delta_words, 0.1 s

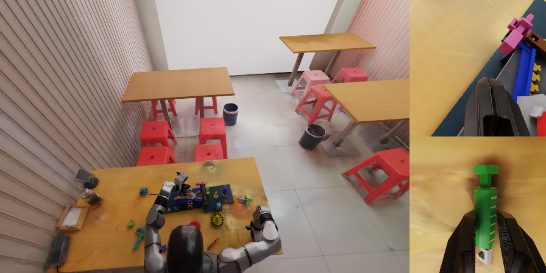R 235 1068 226, -1 96 -27, -100 0 3, 17. L -126 995 492, 60 70 39, 68 -20 -70, 0. Camera 1085, -2 74 67, 100 3 0

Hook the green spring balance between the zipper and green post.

R left 1 up 21 near 1 tipaway 0 close 13 L left 1 up 1 tipaway 0
